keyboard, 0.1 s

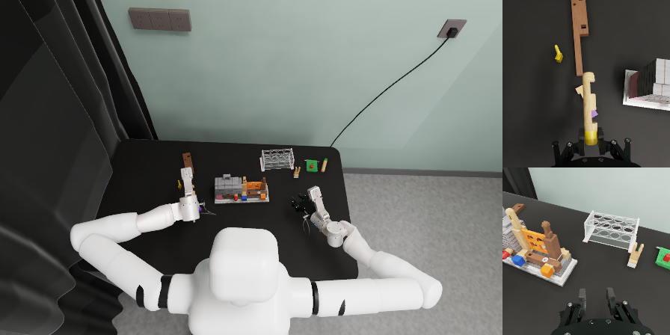R 235 1168 580, -42 42 80, 88 0 47, 29. L -214 1166 549, -10 86 50, 97 -1 22, 17. Camera 1309, 2 85 53, 100 -3 0

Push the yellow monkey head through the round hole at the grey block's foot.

L> d12 f1 s9 e1 x17
